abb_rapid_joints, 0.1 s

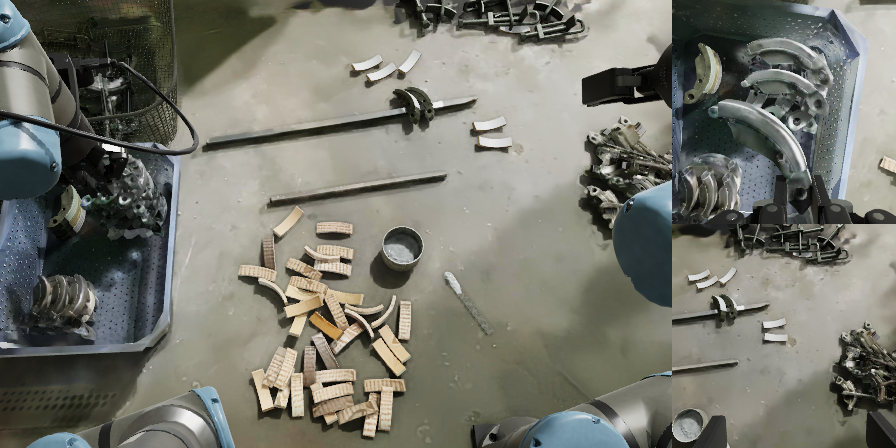R joints -73 -54 -111 -79 82 14, 372 -370 421, 48 -1 -88, 1 -100 2, 88. L joints -72 -74 -117 -79 91 11, 387 296 231, 0 0 -100, 12 -99 0, 18. Camera -17 -29 950, 42 -1 -91, -4 -100 -1
T_ROB_R: MoveAbsJ [-72.7,-53.9,-111.4,-78.6,82.3,14.3], vmax, fine, tool0;
T_ROB_R: g_MoveTo 87.6;
T_ROB_L: MoveAbsJ [-71.8,-74.5,-117.4,-79.5,91.3,10.8], vmax, fine, tool0;
T_ROB_L: g_MoveTo 18.1;

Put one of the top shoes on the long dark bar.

T_ROB_L: MoveAbsJ [-74.4,-78.2,-114.6,-78.6,91.2,4.8], vmax, fine, tool0;
T_ROB_L: g_MoveTo 0.3;
